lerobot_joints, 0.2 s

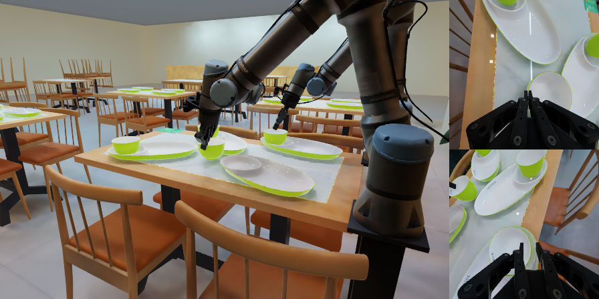R joints -89 -96 -136 -18 109 -13, 473 -290 80, 35 32 -88, 33 -92 -20, 31. L joints -83 -109 -115 -31 78 4, 610 135 79, 31 -19 -93, 0 -98 20, 4. Camera 66 962 382, 46 -83 -31, -88 -48 0
{"right_j1.pos": -89.2, "right_j2.pos": -96.3, "right_j3.pos": -135.6, "right_j4.pos": -17.8, "right_j5.pos": 108.6, "right_j6.pos": -13.4, "right_grip.pos": 35, "left_j1.pos": -82.5, "left_j2.pos": -108.8, "left_j3.pos": -114.6, "left_j4.pos": -31.1, "left_j5.pos": 77.6, "left_j6.pos": 3.6, "left_grip.pos": 4}

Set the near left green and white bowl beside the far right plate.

{"right_j1.pos": -89.2, "right_j2.pos": -96.8, "right_j3.pos": -135.8, "right_j4.pos": -17.1, "right_j5.pos": 108.6, "right_j6.pos": -13.4, "right_grip.pos": 35, "left_j1.pos": -82.5, "left_j2.pos": -109.3, "left_j3.pos": -114.7, "left_j4.pos": -30.6, "left_j5.pos": 77.6, "left_j6.pos": 3.6, "left_grip.pos": 1}
